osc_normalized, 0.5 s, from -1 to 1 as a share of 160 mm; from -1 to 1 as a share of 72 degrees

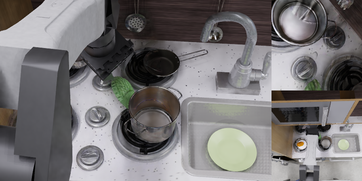R 442 -47 75, 45 8 -89, 69 -67 28, 26. Camera -5 -118 607, 60 4 -80, 7 -100 0

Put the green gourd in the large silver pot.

[-0.025, -0.050, -0.042, 0.012, 0.169, -0.170, -0.57]
